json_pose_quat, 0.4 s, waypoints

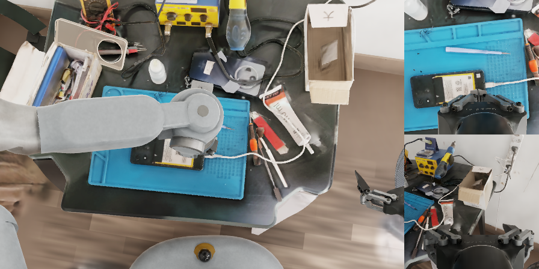R 295 -350 170, 77 20 -61, 26 -97 2, 102. L 353 14 43, 0 0 -100, -23 -97 0, 3. Camera 149 6 1152, 21 -1 -98, -3 -100 0
{"right": {"position": [0.295, -0.350, 0.170], "rotation": [0.050, -0.889, -0.121, -0.439], "gripper": 0.102}, "left": {"position": [0.353, 0.014, 0.043], "rotation": [0.002, 0.993, -0.116, 0.000], "gripper": 0.003}}

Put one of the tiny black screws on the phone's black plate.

{"left": {"position": [0.349, 0.009, 0.030], "rotation": [0.002, 0.993, -0.121, 0.000], "gripper": 0.001}}
